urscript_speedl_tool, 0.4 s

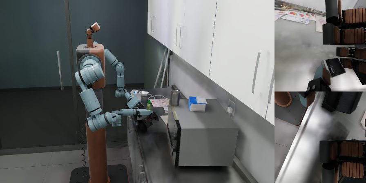R 55 880 1705, -6 99 -11, -100 -6 -7, 132, tips -77 -46 123, -120 -195 100, -95 -208 95, -14 -82 61, 5 -92 53. L 17 949 2004, 54 80 27, 61 -14 -78, 33, tips -66 77 103, -77 128 113, -49 125 107, -12 82 61, 8 92 53. Camera 992, 0 34 94, 100 0 0

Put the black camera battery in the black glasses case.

speedl(in_tool([0.000, 0.000, 0.000, 0.00, 0.00, 0.00]), a=5) # right
rq_move(22) # right
set_thumb([0.000, 0.000, 0.000]) # right
set_index([0.000, 0.000, 0.000]) # right
set_middle([0.000, 0.000, 0.000]) # right
set_ring([0.000, 0.000, 0.000]) # right
set_little([0.000, 0.000, 0.000]) # right
speedl(in_tool([0.018, 0.005, -0.021, 0.00, 0.00, 0.00]), a=5) # left
rq_move(202) # left
set_thumb([0.000, 0.000, 0.000]) # left
set_index([0.000, 0.000, 0.000]) # left
set_middle([0.000, 0.000, 0.000]) # left
set_ring([0.000, 0.000, 0.000]) # left
set_little([0.000, 0.000, 0.000]) # left
